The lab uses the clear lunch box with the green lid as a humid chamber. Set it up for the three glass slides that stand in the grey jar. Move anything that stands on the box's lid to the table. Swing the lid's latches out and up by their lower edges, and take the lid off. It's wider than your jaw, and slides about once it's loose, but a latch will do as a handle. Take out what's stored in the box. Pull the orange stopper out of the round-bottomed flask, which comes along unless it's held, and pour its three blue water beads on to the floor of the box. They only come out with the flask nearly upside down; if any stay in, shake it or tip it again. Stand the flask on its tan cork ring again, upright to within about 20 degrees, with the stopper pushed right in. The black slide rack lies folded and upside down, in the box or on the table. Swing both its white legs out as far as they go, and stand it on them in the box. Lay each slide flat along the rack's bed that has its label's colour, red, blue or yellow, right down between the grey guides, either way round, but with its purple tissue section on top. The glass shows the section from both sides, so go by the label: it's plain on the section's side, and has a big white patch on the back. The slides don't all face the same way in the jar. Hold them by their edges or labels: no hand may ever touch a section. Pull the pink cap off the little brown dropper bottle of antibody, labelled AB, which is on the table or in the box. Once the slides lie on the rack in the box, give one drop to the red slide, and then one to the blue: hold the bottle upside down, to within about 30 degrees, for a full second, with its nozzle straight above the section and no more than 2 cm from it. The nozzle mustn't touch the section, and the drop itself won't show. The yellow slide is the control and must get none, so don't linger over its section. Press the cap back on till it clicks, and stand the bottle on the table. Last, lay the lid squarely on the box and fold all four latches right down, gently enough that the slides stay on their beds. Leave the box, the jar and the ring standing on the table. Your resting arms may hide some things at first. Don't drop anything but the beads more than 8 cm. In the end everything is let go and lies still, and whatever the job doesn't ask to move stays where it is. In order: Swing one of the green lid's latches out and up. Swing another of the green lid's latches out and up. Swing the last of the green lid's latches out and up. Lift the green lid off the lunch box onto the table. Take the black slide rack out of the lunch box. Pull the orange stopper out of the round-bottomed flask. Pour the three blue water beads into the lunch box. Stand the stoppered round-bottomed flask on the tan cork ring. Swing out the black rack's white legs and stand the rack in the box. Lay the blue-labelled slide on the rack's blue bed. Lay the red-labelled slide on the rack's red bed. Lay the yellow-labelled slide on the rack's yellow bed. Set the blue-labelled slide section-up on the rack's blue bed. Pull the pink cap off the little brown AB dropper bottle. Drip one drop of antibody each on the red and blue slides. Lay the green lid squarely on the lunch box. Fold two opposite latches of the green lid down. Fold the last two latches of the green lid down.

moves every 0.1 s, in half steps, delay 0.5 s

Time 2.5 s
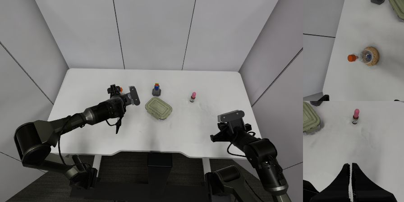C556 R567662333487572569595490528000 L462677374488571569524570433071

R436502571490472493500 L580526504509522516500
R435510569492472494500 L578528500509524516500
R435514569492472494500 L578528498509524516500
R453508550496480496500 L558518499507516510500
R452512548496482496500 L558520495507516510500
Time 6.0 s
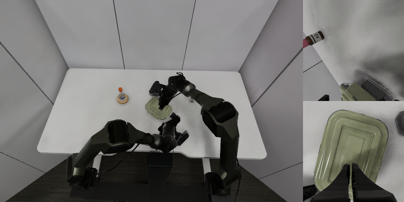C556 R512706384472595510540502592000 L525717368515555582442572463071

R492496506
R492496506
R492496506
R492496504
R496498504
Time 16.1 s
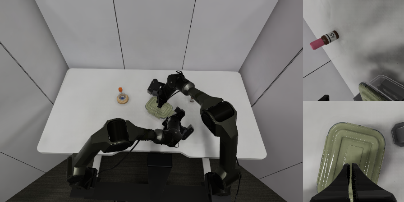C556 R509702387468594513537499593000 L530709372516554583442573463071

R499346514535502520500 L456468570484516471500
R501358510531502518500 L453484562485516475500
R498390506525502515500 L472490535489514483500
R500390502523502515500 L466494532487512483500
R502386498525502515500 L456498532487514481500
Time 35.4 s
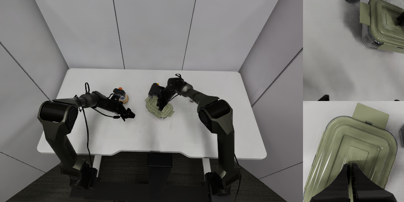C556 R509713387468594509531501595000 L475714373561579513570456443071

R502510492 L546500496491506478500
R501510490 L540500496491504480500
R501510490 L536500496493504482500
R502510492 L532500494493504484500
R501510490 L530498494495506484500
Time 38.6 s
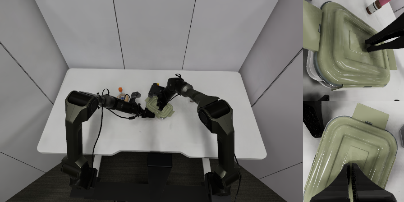C556 R509713387468594509531501595000 L503719373584555501548427452071

R501510490 L503502514
R502510492 L501502512
R501510490 L499502510
R501510490 L499502510
R502510492 L499496510
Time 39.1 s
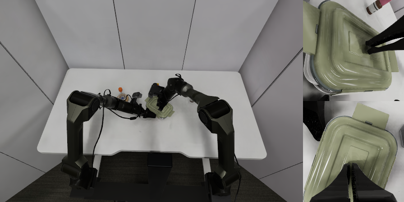C556 R509713387468594509531501595000 L504719374584555501548427451071

R501510490 L499490510
R501510490 L498486506
R502510492 L498482504
R501510490 L498482504
R501510490 L498486504
R502510492 L498490504
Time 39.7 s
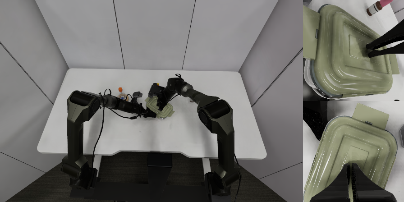C556 R509713387468594509531501595000 L504719375584555502548427451071

R501510490 L498492504
R501510490 L500490504
R502510492 L500492504
R501510490 L500492504
R501510490 L502494502
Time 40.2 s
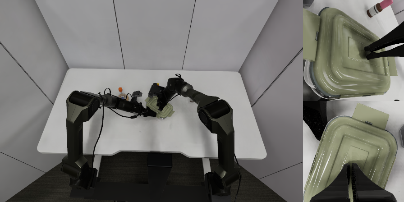C556 R509713387468594509531501595000 L504718375584555502549427453071

R501510490 L502494502
R502510492 L502496502
R501510490 L502496500
R501510490 L502496500
R502510492 L502496500
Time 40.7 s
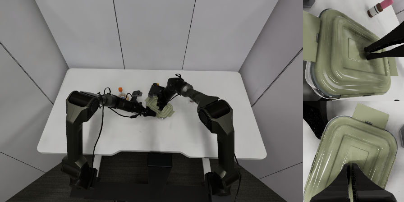C556 R509713387468594509531501595000 L504718375583556502550428452071

R502510492 L502496500
R501510490
R502510492
R502510492 L500496498
R501510490 L498496494
R501510490 L495496490
R502510492 L493496486
R501510490 L491494484
R501510490 L491492482
R501510490 L493496486
R501510490 L497500490
R501510490 L495498490
R501510490 L491496488494496500500
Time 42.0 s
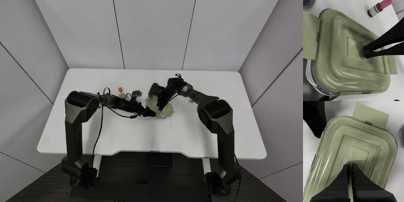C556 R509713387468594509531501595000 L503717375582557503551429451071

R501510490 L489492489494496500500
R501512490 L490490491492498500500
R502510492 L492488492492498502500
R502510492 L492488492494498502500
R502510492 L492492494
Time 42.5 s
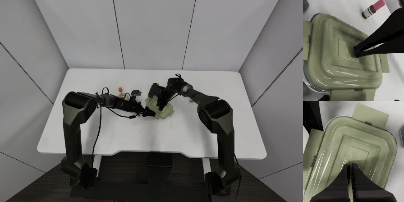C556 R509713387468594509531501595000 L503714374583555504549429449071

R502510492 L494496496
R502510492 L496496498
R502510492 L496496498
R502510492 L496498498
R502510492 L496498498
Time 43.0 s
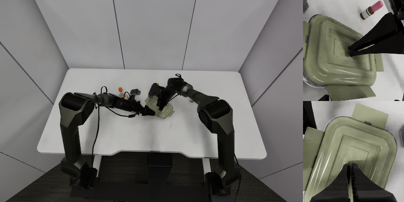C556 R509713387468594509531501595000 L502711373583556504550429451071

R502510492
R502510492
R502510492
R502510492
R502510492
R502510492
R502482492 L480488497502504502500
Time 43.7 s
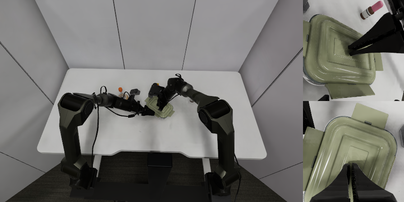C556 R509713387468594509531501595000 L502710373583556504550429451071

R504452494 L460474494504506504500
R523450517508504492500 L472474497512514509500
R540452542519508489500 L492486504521520515500
R535452548524508493500 L502504506517516515500
R539450566532510494500 L509512510517514515500
R544450576538512494500 L513514513519514517500
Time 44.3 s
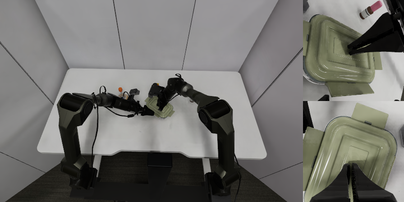C556 R510713387468594508531502595000 L500709372583556503549429450071

R548454580540512494500 L515514517521514519500
R556452583542512492540 L515516521523514521500
R556448585544510492540 L515518523523514521500
R552444581544508494540 L513520525521512521500
R552438581546506494539 L513524525523512521460
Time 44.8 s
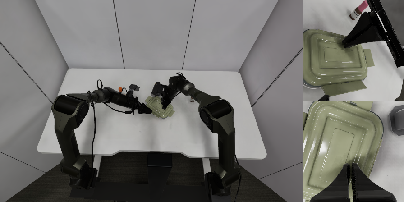C556 R517713391477596513533494594000 L499703373581558500545438436071

R554432581548504494525 L515528527523512521460
R548430574544504496510 L515530525521510521460
R548424576546500496500 L518532529523510521463
R548420578550498495500 L520534533527512523476
R537422566544498498500 L516532529523510519494
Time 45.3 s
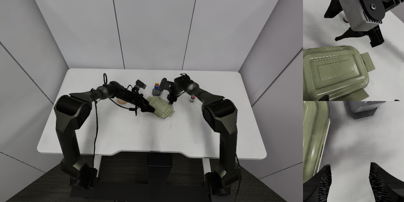C556 R529712404487593534535472589052 L503701375576565500539455420064

R535418564546492498500 L520534533525510521500
R535412566550488497500 L526536537529514523500
R533410564554480497500 L530536539533514522500
R529412559554476497500 L530534541533514522500
R514422539548468500500 L520530531523506515500
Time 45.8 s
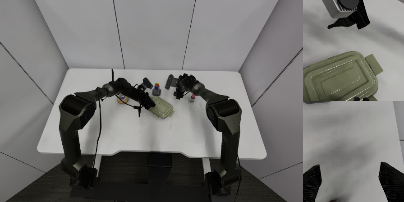C556 R540709416493583555532450580069 L507702379569573503532473409000

R501430526544462504500 L511526523512500509500
R488444505534456506500 L503524518506496506500
R477456489526452509500 L503522516504494504500
R470470467519450511500 L503520516502494502500
R466478456513452513500 L503520516502494502500
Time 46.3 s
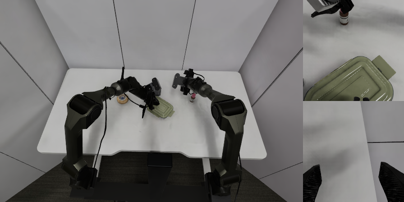C556 R548704426489568573520430568069 L512705383561579508520494402000

R465484444505454516500 L503516512502494502500
R467486438501456516500 L502510508
R476478457501468512500 L500504504
R478480453499470512500
R479484445495470512500
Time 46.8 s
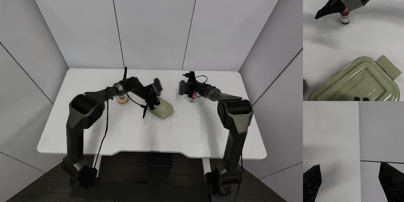C556 R547705423464557574502422562069 L512706384559580510519498402000

R481484451495474512500
R480486453495476512500
R480486459495478512500
R482488461495480510500
R484488467495484510500
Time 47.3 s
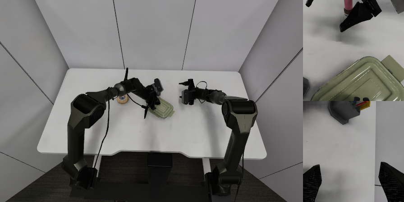C556 R541710410442557558491425565069 L513708386558581512522499402000

R489482483498490506500
R486482499500494506500
R482482509502496504500
R481484511504498504500
R481480515506498504500
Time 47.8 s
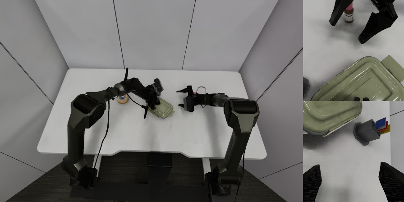C556 R538713398430557543485430570069 L513708386558581512522499402000

R479476519508498504500
R479476521508498504500
R479474523510498503500
R485470523510500503500
R489468523510500503500
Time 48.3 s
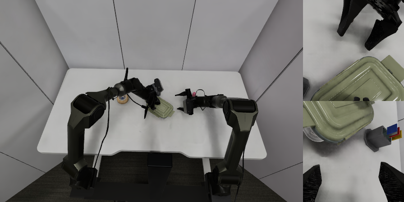C556 R536716395427558537484433573069 L513708386558581512522499402000

R493466524510500503500
R495464524512500503500
R495464522512500503500
R493464520510500501500
R495468516508500502500
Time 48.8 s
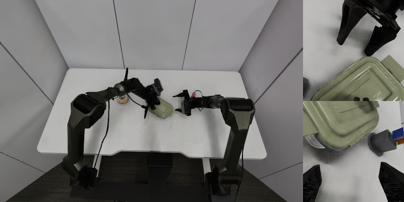C556 R533718394426558535483434574069 L513708386558581512522499402000

R495474510506500502500
R496484506
R498492502
hold
hold
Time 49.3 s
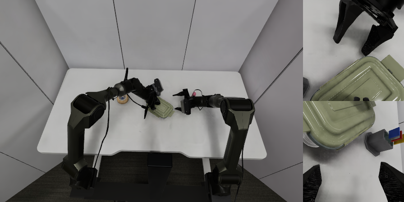C556 R533717396426557537484432572069 L513708386558581512522499402000

hold
hold
hold
R486508501 L500516500
R474516501 L500532500
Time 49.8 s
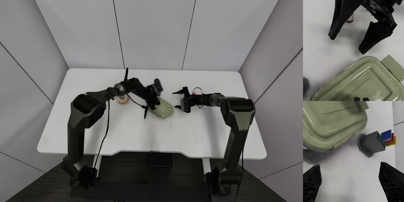C556 R532714397426556538484431570069 L512708386558581512522499402000

R466522504 L500538502
R468530506502502500500 L502534502
R482528507 L504520502
R488526509 L504516502
R490526509 L504518502
R494524506 L504516502
R498520504 L502516500
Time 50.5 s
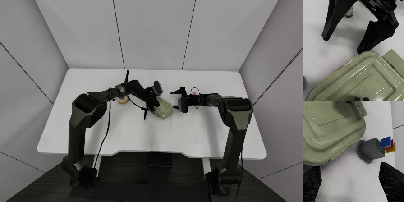C556 R528715397425554537485431570069 L512713385557581512521499402000

R502516502 L500516498
R502514500 L500516498
R502516498 L498516498
R502516498 L498516496
R502514496 L498514496
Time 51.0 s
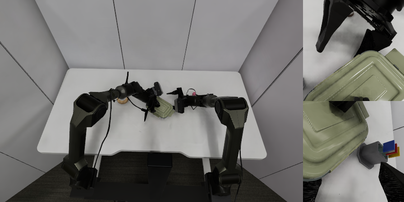C556 R524717398425553538486430570069 L513714386558580513521500402000

R502516496 L498514496
R502516496 L498512496
R502510496 L498512496
R502504496 L498512496
R502498496 L498512496
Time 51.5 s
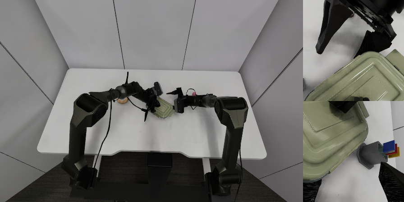C556 R524717399425553539486429569069 L513714386559580513522500402000

R504494496 L498512496
R504494496 L498512496
R502494496 L498512496
R500496496 L498512496
R500496496 L498512496
R500496496 L498512496
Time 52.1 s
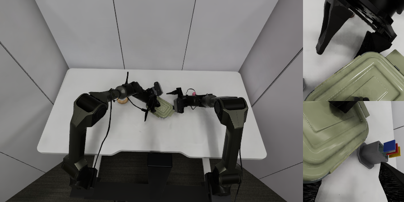C556 R524717399425554539486430570070 L513714386559580513522500402000

R500496496 L498512496
R500496496 L498512496
R500496498 L498512496
L498512496
R500498502 L498512496
R502496504 L498512496
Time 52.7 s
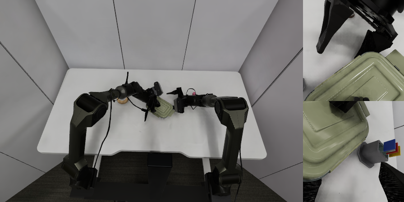C556 R524717399426555539485430570070 L513714386559580513522500402000

R504496508 L498512496
R505496510 L498512496
R505494512 L498512496
R507494516 L498512496
R509492520 L498512496
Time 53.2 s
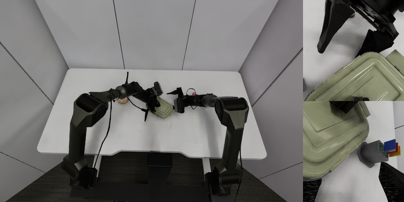C556 R524717398426555539485430570070 L513714386559580513522500402000

R511490521 L498512496
R509494518 L498512494
R507498514 L498512494
R507494512 L498512494
R510490509 L498512494
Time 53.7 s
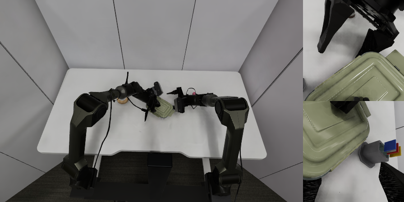C556 R525717399426556538484431570070 L513714386559580514522500403000

R510484509 L498512494
R510478507 L498512494
R508476508 L498512494
R506474506 L498512494
R504478506 L498512494
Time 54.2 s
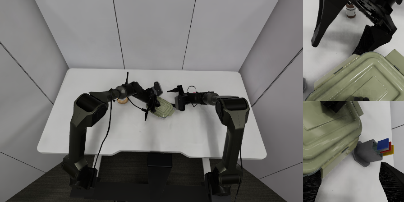C556 R525714400425555538485431570070 L513714387559579514523500403000

R502480508 L498512494
R501484510 L498512492
R501484510 L498512492
R501484510 L498512492
R501484510 L498512492
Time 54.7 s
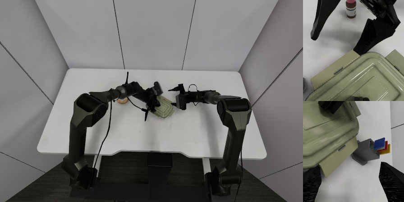C556 R526712400426556537484431571070 L513714387559579514523500403000

R499486510 L498510492
R498486508 L498512492
R500488506 L498512492
R500492504 L497512490
R498494502 L497512490
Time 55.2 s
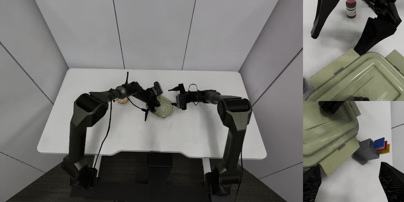C556 R527712400426556537484432571070 L513714387559579514523500403000

R498496500 L497512490
L497512490
L497512488
L497512490
L497512490
